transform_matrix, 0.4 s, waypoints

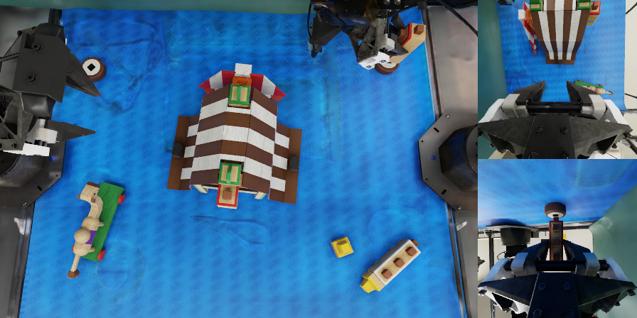R 224 -309 91, -10 -84 -53, 99 -13 2, 31. L 24 226 230, 3 -44 -89, -99 8 -8, 47. Camera -138 9 678, 20 0 -98, 1 -100 0
right matrix: 0.087 0.992 -0.096 0.224 0.521 -0.127 -0.844 -0.309 -0.849 0.023 -0.528 0.091; gripper: 0.031
left matrix: -0.101 -0.994 0.034 0.024 -0.892 0.076 -0.445 0.226 0.440 -0.075 -0.895 0.230; gripper: 0.047

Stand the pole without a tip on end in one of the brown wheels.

right matrix: 0.092 0.991 -0.095 0.224 0.532 -0.130 -0.837 -0.306 -0.842 0.026 -0.540 0.090; gripper: 0.000
left matrix: -0.100 -0.994 0.036 0.024 -0.889 0.073 -0.453 0.226 0.447 -0.077 -0.891 0.230; gripper: 0.048
